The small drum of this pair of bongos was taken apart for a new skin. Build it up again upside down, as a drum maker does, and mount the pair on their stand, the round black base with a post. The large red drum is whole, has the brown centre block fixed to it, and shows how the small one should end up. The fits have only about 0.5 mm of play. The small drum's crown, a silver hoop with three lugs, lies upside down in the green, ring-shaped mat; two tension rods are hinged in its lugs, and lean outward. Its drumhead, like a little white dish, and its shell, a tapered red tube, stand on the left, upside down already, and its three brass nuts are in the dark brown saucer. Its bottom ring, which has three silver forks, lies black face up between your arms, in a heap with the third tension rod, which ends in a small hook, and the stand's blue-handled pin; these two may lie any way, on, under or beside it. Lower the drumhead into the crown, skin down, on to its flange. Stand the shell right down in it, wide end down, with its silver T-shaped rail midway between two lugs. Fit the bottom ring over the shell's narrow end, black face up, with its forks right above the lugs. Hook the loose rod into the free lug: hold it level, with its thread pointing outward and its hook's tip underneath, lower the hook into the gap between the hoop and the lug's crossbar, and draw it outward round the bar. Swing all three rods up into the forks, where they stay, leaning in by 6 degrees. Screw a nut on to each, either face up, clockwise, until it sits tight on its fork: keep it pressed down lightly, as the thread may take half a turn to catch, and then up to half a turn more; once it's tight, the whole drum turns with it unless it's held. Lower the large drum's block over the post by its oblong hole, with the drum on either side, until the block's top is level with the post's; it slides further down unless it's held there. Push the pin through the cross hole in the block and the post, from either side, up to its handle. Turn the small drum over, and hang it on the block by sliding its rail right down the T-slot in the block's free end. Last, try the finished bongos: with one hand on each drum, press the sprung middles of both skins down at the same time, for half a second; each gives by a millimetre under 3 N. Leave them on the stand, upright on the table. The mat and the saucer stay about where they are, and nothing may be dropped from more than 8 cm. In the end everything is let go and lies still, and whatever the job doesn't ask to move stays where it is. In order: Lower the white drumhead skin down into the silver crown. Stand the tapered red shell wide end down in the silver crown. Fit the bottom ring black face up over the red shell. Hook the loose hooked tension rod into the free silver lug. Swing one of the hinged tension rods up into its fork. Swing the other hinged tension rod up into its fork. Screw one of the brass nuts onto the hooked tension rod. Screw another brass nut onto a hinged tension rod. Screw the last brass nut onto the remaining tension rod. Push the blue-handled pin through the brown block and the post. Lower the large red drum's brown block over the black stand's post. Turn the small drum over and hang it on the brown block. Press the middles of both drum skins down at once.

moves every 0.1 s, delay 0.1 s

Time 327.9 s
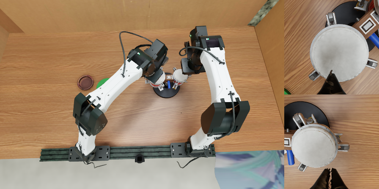C571 R557678336500600509600500508000 L508681334520595525576501435000

R521480487504495501500 L479472485504503496500
R508485493503494501500 L489478492503503496500
R498490496502494501500 L495484498502502496500
R496491497502495501500 L496487499502502497500
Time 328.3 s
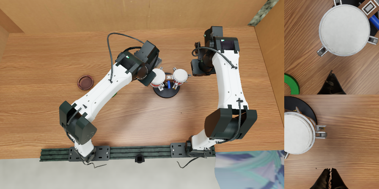C571 R563675333500600510600499509000 L504677330521594526576501434000

R496491498503496501500 L496487499502502497500
R496491498503497501500 L496487500502502497500
R496491498502497501500 L497486500502501497500
R497493498 L499489500502501497500
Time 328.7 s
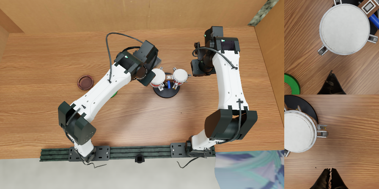C571 R563674333499599511599499511000 L503675330522594526575501434000

R498496501 L500494499
R499496502 L500498500
R500497502
R500497502
